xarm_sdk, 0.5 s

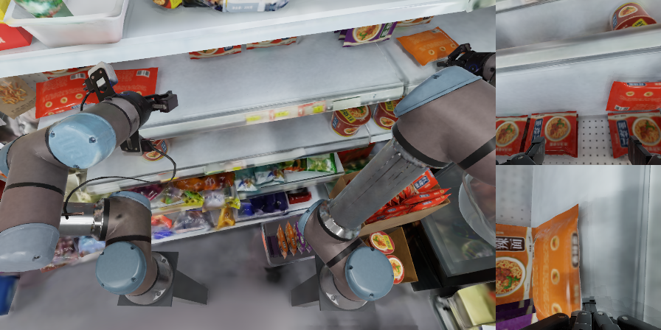R 663 -656 27, 76 23 -61, -59 -17 -79, 0. L 373 230 180, 84 -1 -55, 0 100 -1, 88. Camera -97 -25 678, 48 3 -87, 2 -100 -2
right.set_servo_cartesian([663.3, -655.8, 26.8, -127.6, 0.3, -73.7])
right.set_gripper_position(4)
left.set_servo_cartesian([373.1, 230.5, 180.4, -178.7, 56.8, -179.0])
left.set_gripper_position(850)

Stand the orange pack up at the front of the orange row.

right.set_servo_cartesian([707.6, -641.9, 21.2, -127.9, 0.3, -75.4])
right.set_gripper_position(0)
